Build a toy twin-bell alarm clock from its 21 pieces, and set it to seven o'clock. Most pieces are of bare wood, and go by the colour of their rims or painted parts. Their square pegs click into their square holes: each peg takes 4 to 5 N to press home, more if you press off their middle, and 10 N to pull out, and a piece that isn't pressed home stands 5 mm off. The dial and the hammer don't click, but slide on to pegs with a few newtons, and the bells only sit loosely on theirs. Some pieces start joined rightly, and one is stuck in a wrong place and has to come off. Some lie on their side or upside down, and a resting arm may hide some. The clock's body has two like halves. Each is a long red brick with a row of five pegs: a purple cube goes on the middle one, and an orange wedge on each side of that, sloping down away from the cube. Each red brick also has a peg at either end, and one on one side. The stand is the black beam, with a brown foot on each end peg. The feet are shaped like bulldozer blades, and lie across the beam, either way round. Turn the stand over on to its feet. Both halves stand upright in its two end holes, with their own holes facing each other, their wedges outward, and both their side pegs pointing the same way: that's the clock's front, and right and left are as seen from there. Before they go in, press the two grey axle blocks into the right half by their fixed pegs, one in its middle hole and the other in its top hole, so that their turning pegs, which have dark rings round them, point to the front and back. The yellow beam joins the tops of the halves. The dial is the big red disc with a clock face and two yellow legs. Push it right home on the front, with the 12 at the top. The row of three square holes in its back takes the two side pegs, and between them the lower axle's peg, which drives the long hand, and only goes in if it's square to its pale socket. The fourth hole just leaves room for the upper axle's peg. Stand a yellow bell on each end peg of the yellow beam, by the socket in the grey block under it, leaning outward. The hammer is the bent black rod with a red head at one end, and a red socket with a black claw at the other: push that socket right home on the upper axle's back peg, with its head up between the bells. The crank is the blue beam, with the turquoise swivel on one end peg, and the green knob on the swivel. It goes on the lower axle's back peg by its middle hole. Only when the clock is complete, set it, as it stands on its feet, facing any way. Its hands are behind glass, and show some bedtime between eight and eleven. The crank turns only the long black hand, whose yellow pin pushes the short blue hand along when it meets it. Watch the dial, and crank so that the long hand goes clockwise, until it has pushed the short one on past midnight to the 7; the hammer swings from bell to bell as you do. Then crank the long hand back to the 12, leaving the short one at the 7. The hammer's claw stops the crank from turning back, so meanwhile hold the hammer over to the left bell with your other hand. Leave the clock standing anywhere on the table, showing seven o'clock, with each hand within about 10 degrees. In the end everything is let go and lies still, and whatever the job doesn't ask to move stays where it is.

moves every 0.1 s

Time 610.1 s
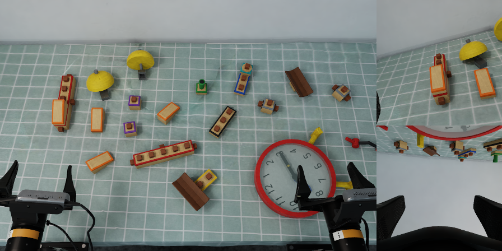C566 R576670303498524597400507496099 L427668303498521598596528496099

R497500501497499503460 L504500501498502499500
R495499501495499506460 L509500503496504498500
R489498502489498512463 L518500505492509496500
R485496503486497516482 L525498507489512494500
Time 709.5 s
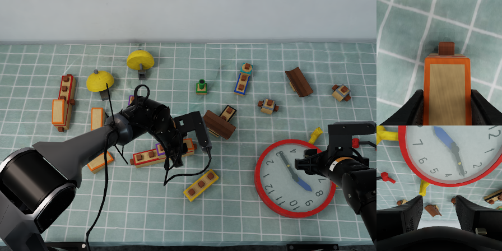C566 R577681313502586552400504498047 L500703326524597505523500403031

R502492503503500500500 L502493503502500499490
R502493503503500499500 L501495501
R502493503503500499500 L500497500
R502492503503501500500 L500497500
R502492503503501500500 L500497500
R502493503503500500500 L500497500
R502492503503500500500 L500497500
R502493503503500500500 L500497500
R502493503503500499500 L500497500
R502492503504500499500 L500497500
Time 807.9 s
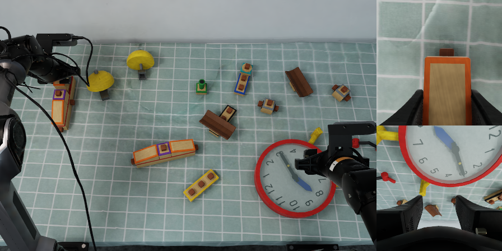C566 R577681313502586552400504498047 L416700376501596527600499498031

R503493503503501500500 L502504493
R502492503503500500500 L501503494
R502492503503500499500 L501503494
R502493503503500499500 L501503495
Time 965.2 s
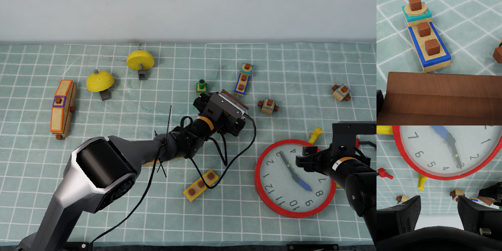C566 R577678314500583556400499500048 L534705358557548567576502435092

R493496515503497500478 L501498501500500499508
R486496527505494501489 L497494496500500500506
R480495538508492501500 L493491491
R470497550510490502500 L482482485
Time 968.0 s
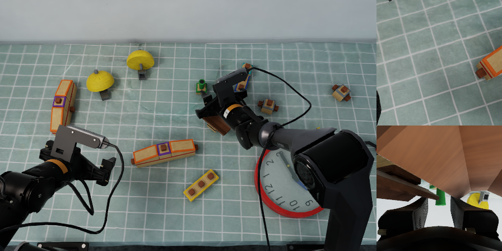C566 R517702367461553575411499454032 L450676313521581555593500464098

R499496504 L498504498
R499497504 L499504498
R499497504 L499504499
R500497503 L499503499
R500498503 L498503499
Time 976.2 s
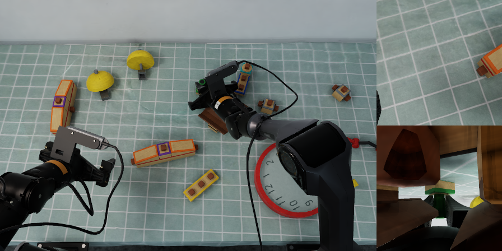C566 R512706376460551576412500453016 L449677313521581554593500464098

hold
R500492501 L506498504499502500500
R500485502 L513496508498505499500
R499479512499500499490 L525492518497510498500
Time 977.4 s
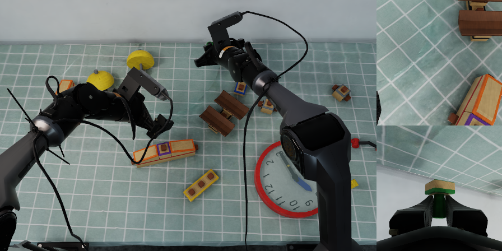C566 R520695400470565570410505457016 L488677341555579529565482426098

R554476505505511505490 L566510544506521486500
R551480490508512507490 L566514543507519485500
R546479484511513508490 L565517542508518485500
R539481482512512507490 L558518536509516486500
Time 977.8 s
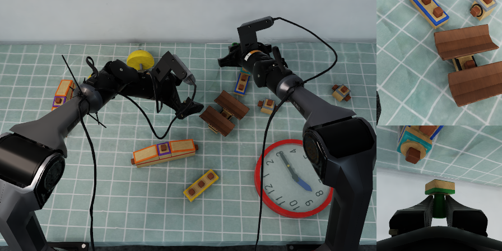C566 R537692395477562575405501469016 L508685356571567522546479414098

R534484483512511506490 L551518531510513486500
R526492487510509504490 L541514524509510488500
R520498491509507504490 L534511519508508490500
R512500496507505503490 L525505512506506492500
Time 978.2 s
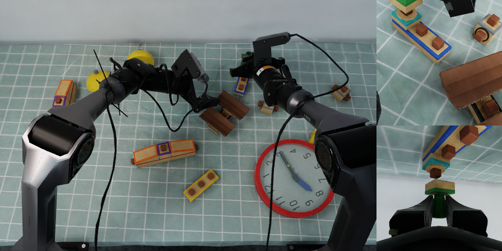C566 R545694390482556581402500478016 L520693365580557519535482408098

R507499500506503503490 L519501507504505494500
R503494503505501501490 L513497502503503496500
R502493504504501501490 L510494500502503497500
R502494503504501500490 L508494498501502498500
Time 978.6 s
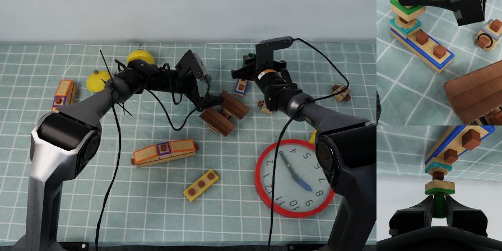C566 R546694389482554582402499479016 L522694366581555519533483407098

R502494503503501500490 L507494498
R501494503503501500490 L507494498
R501495503 L506494498
R501495503 L506494498
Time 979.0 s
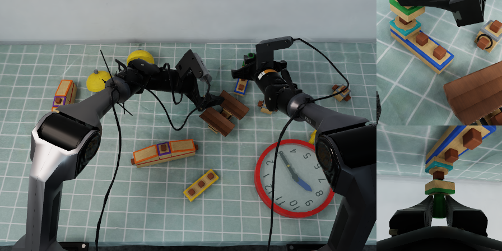C566 R546694389482554583402499480016 L522694366582555519533484407098

R501494503 L506494498
R501494502503500500490 L506495498
R501494503503500500490 L506494498
R501494503503500500490 L505495498
R501494503503500500490 L505496498
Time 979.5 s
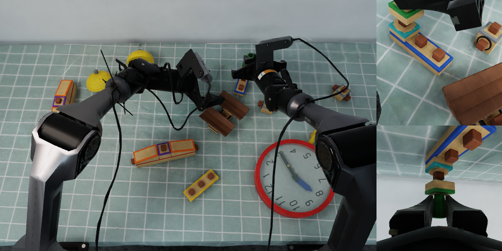C566 R546694389482554582402500479016 L523694366582554519532484407098

R501494503503501500490 L504496498
R501494503503501501490 L504496498
R501494503503501501490 L504496498
R501494503503501501490 L504497498
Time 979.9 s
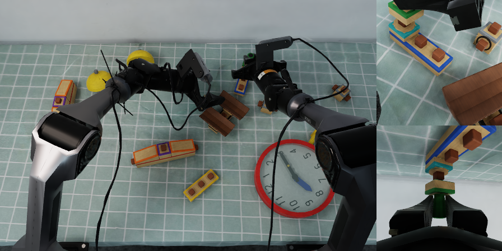C566 R546694389482554582402500479016 L523694366582554519532484407098

R501494503503501500490 L504496498
R501494503503501500490 L504497498
R501494503503500500490 L503497499
R501494502 L503497499
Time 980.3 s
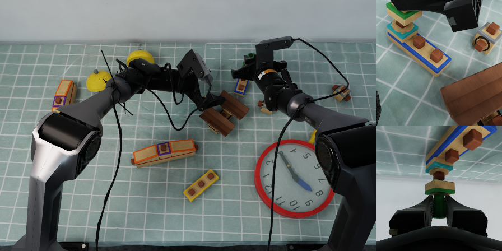C566 R546694389482554582402500479016 L523694366582554519532484407098

R501494503503500501490 L503497499
R501494503503501501490 L502497499
R501494503503501501490 L502497499
R501494503503501500490 L502498499
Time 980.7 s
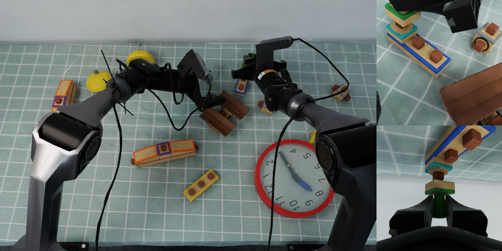C566 R546694389482554582402499479016 L524693366582554518532484407098

R501494503503501500490 L502498500
R501494503503501500490 L502498500
R501494502503500500490 L502498500
R501494502503500500490 L502498499
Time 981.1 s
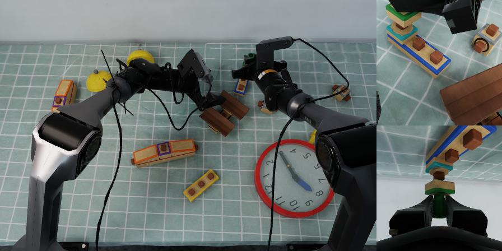C566 R546694389482554582402499479016 L524693366582554519532484406098

R500494503503500500490 L501499499
R501494503
R501494503503501500490
R501494503503501501490
R501494503503501501490
R501494503503500501490
R501494502503501500490
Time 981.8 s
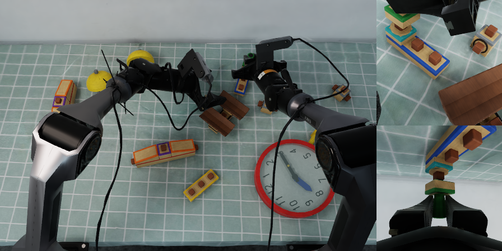C566 R546694389482554582402499479016 L524693366582553518531484406098

R501494503503501500490
R501494503503500500490
R500494502503500500490
R500494502503500500490
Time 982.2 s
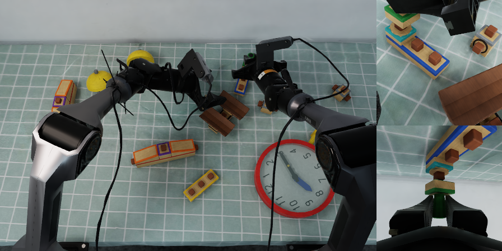C566 R546694389482554582402499479016 L524693366583553518531484406098

R501494503
R501494503503501501490
R501494502503501501490
R500494502503500500490
R500496502503501501490
R499498502502501502490
R499499502502501502490
R498500502502501502490
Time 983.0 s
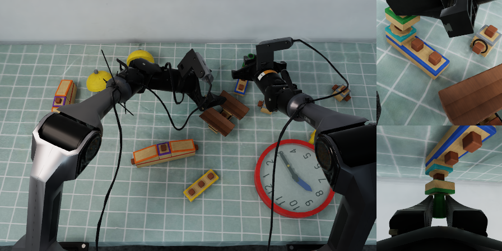C566 R546695389482554582402498480016 L524693366583553518531484406098

R498498502503500501490
R498497502503500501490
R498496502
R499496502
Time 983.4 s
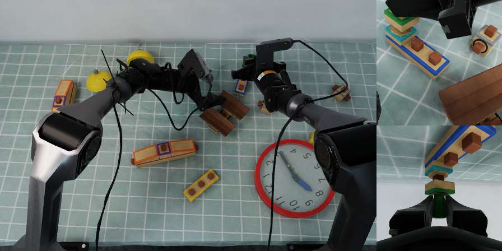C566 R546696390482554583402497480016 L524693366583553518531484406098

R499496501
R499496501
R499496501
R499496501
R499496502
R499496501
R499496501
R499496501
R499496501
R499496502
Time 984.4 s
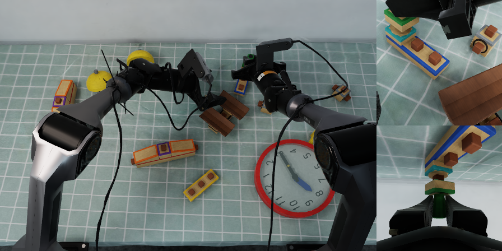C566 R546696390482553583402497480016 L524693366583553518531484406098

R499496502
R499497501
R499497501
R499498501
R499498501
R499498501
R499498501
R499498501
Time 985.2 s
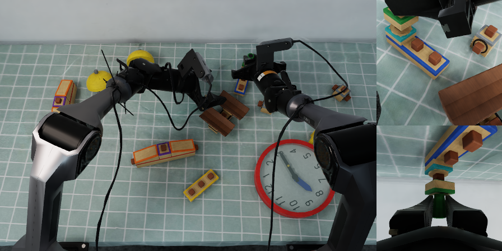C566 R546695390482552583402497480016 L524693366583553518531484406098

R499498501
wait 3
R499501500
R499502500
R499503500
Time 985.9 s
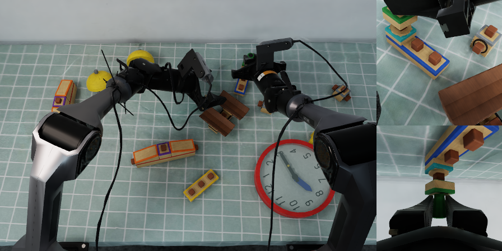C566 R546695390482552584402498481016 L524693366583553518531484406098

R500503499
R500504499
R500504499
R500504500
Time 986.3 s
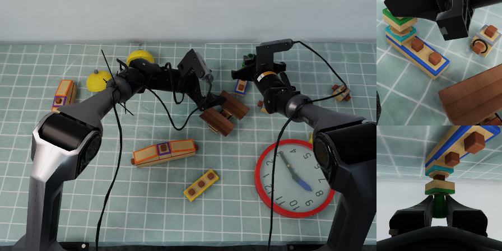C566 R546696390482551584402498481016 L524693366583553518531484406098

R500506499
R500505499
R500503499
hold
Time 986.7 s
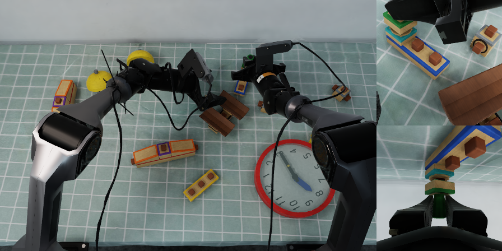C566 R546697390482551584402497481016 L524693366583553518531484406098

hold
R501514496496500499490
R502527493493500499490
R503538489490500498490
R503548484487499497490
R503556480484499497490
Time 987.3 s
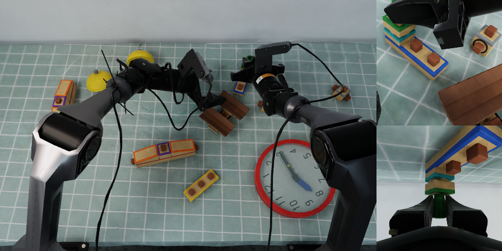C566 R546698390482551584402498480016 L524693366583553518531484406098

R504566475480499496490
R505563476480500497490
R505561475480501497490
R506561474480501497490
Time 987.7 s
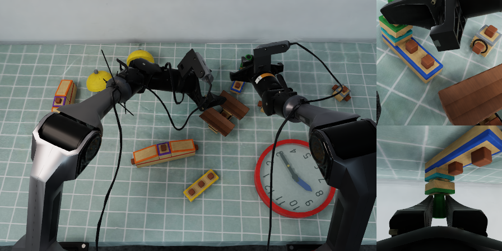C566 R545698391481550585402499479016 L524693366583553518531484406098

R506561474480501497490
R504539481486501499490
R503518489492501500490
R502506494496501501490
R502494498499501501490
R502498497
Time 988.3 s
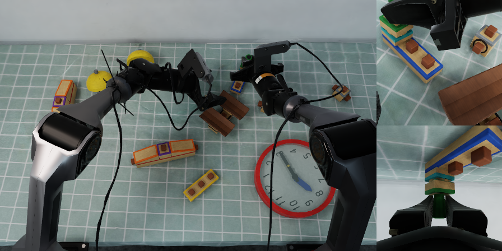C566 R545698391481550585402498479016 L524693366583553518531484406098

R502500497
R502500497
R502500497
R502500497
R501500498
R501500498
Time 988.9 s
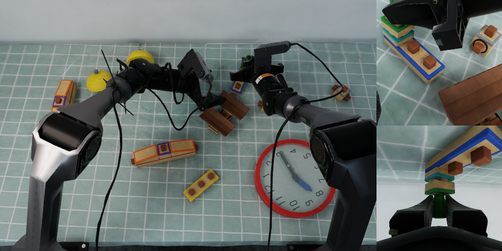C566 R545698391481551584402498479016 L524693366583553518531484406098

R501500498
R501500498
hold
hold
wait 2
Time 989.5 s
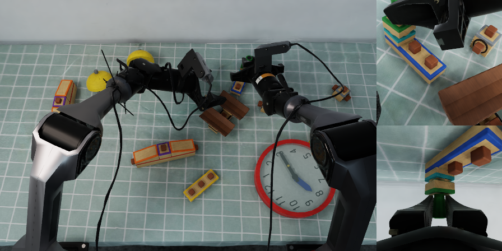C566 R546698390482551584402498480016 L524693366583553518531484406098

hold
hold
hold
hold
R500500501500500500528 L495496496499499502500
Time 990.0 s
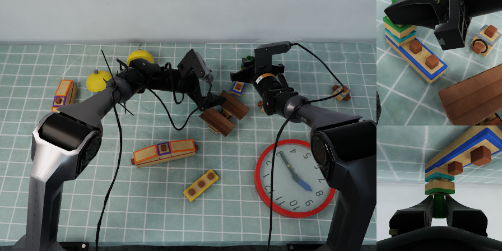C566 R546698390482552584402498480019 L524693366582554518531483407098

R500500501501500500528 L490492492497498503500
R502496494500500500520 L479484484495496506500
R504491488 L470477479494494509500
R516487481498501497500 L457473470493490512500
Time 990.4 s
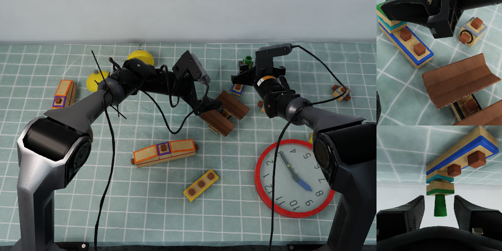C566 R547698387482553583402498480042 L518688359579560517535479409098

R526486477495501494500 L445471466492486515500
R544490471489501489500 L437475463493483516500
R557494467483500486500 L434478462494481516500
R562498460479499485500 L433483461496480515500
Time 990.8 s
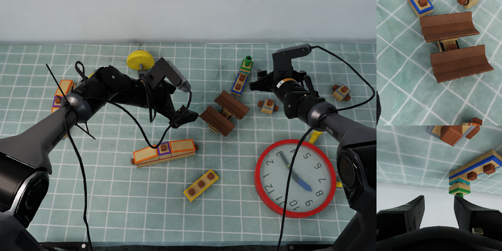C566 R560694377489566575402506480042 L500678344565573522552478418098

R561500455478498486500 L432487461497479514500
R555500448477495487500 L432491461499477513500
R551499444476494488500 L432494461501476513500
R544497439476493492500 L431498461503475512500
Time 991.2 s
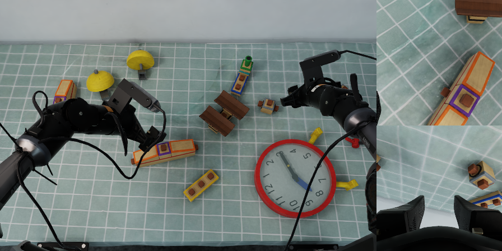C566 R578692359496584555405513473042 L478675329547582532573485433098

R540496435476493494500 L431501462505475511500
R531497439479492496500 L437504468506476509500
R524498444481492498500 L445505473507478507500
R515504457485493500500 L456504481507482505500
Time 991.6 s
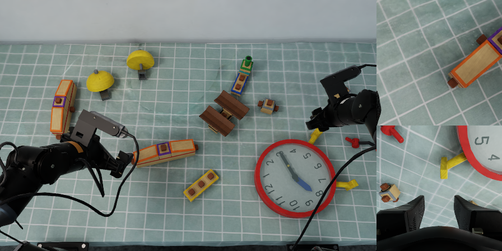C566 R589691339496594533408509462042 L459677316529585544588494452098

R510509467488495501500 L464503486507485504500
R505512482493497501500 L474501493507489503500
R503512493497499500500 L481500497506492502500
R502508499 L488499501505496502500
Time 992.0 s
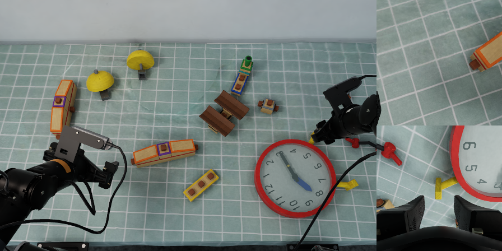C566 R590693333494597525410505457042 L451678311522584550593498462098

R502505502 L493497504504498501500
R502503503 L496497506504498501500
R502503503 L497496506504499501500
R502503503 L497496506504499501500
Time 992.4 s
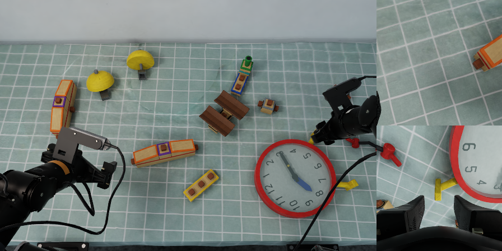C566 R590694332494597525410505457042 L450678311521584550593499464098

R502503503 L497496505504499501500
R502503503 L497497505504499500500
R502503503 L498497505504500500500
R502502502 L498497505504500501500
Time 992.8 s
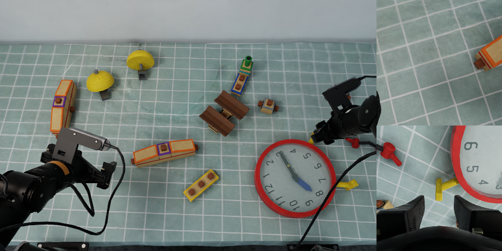C566 R590694333494597525410505458042 L450679311520584551593499464098

L499496505503500500500
L499496505503499500500
L498496505503500500500
L499496505503500500500
L499496505503500500500
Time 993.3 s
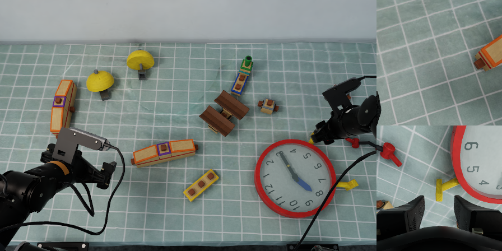C566 R590695333494597525410505458042 L450679311521584551593499463098

L499496505503499500500
L499496505503499500500
L499496505503499500500
L498496505503499500500
L498496505503499500500
L498496505503500501500
L499496505503500501500
L499496505503500501500
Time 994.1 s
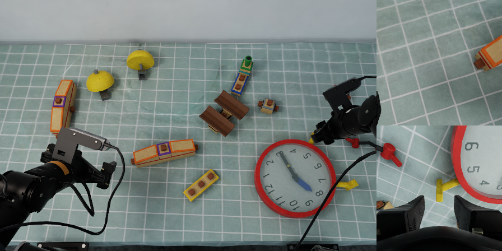C566 R590695333494597525409505458042 L450679311521584551593499464098

L498496505503499500500
L498496505503500500500
L498496505503500501500
R499502501500500500495 L499496505503500501500
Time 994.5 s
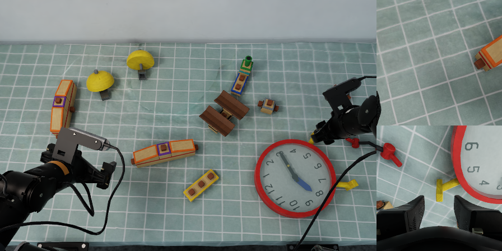C566 R590695333494597525409505458041 L450679311521584551593499464098

R499505502500500500495 L499496505503499500500
R499508502 L499496505503499500500
R498509502 L499496505503500500500
R497510501 L498496505503500501500
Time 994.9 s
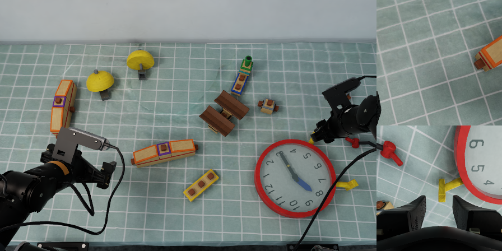C566 R591696335495596526409506458038 L450679311521584551593499464098

R496508499 L498496505504500501500
R496509498 L499496505503500501500
R495510498 L498496505503500501500
R495511499 L499496505503500500500
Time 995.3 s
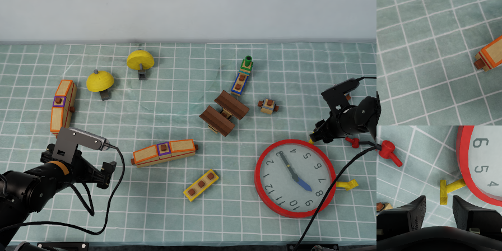C566 R591699335495596526409506459038 L450679311521584551593499464098

R495512499 L499496505503500501500
R496510498 L498496505503500501500
R496510498 L498496505503500501500
R495510498 L498496505503500501500
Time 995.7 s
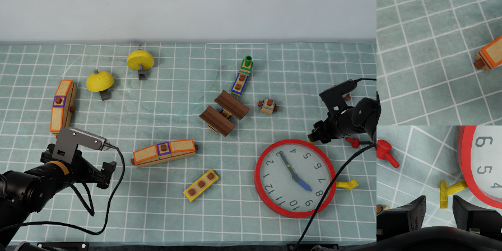C566 R591701336495596526409506459038 L450679311521584551593499464098

R495511499 L498496505503500501500
R495510498 L498496505504500501500
R495509498 L498496505504500501500
R496506497 L498496505503500501500
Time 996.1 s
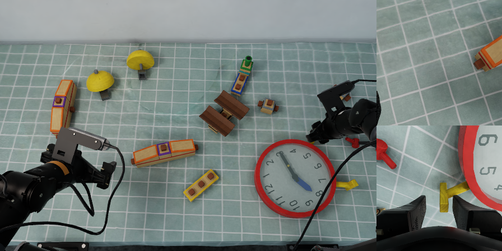C566 R591703337495596526409506460038 L450679311521584551593499464098

R496504497 L499496505503500501500
R496503496 L498496505503500501500
R496503496 L498496505503500500500
R496503496 L498496505503500500500
R496503496 L499496505503500501500
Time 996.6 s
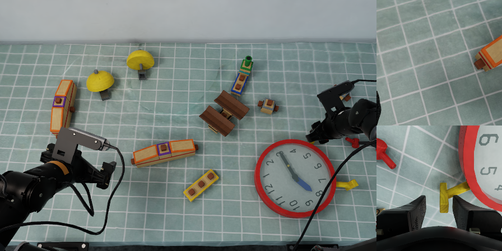C566 R591704337495596526409506459038 L450679311521583551593499463098

R496503496 L499497505503499500500
R496502497 L499497505503499500500
R497501498 L499496505503500501500
L498496505503500501500
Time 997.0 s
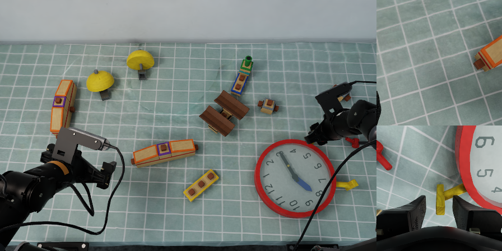C566 R590704336494597525409505458038 L450679311521583551593499464098

L498496505503500501500
L498496505503500501500
L498496505503500501500
L498496505503500501500
L498496505503500501500
L498496505503500501500
L498496505503500501500
L499497505503500501500
L499497505503500500500
L499497504
L500498502
